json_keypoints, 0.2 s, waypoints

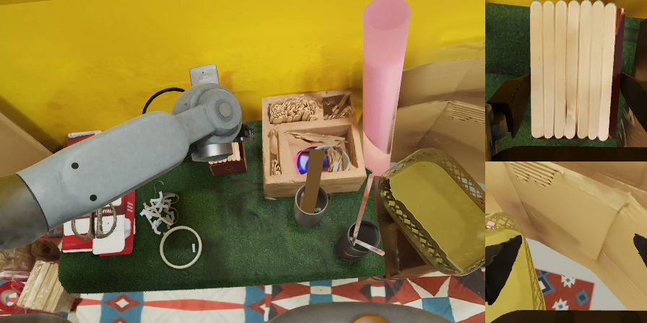R 405 -337 136, 76 21 -62, 25 -97 -2, 92. L 490 289 79, 29 4 -96, 16 -99 0, 73. Camera 149 182 873, 34 8 -94, 3 -100 -7
{"right": {"points": [314.8, -362.0, 210.9, 391.6, -282.8, 137.5, 419.4, -391.5, 135.1]}, "left": {"points": [455.7, 284.2, 194.1, 497.1, 243.7, 79.3, 482.7, 335.1, 79.1]}}

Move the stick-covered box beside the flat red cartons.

{"left": {"points": [454.7, 309.8, 195.9, 495.8, 273.2, 81.1, 482.4, 357.5, 81.1]}}
